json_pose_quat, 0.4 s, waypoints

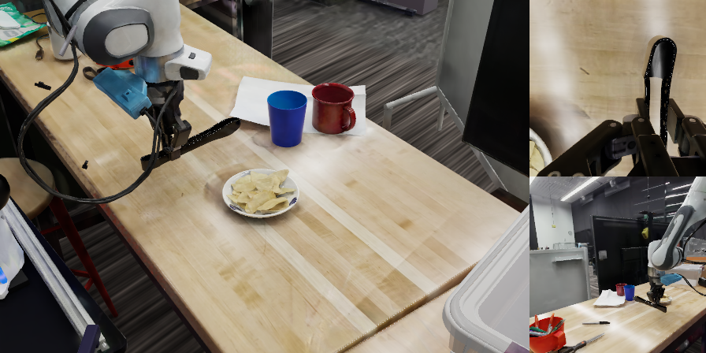R 364 -20 55, 2 0 -100, 4 100 0, 21. Camera -95 -855 690, 51 62 -60, 77 -64 0
{"arm": {"position": [0.364, -0.020, 0.055], "rotation": [0.008, 0.022, 1.000, 0.001], "gripper": 0.021}}

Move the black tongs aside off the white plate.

{"arm": {"position": [0.356, -0.020, 0.061], "rotation": [0.001, 0.021, 1.000, 0.000], "gripper": 0.000}}
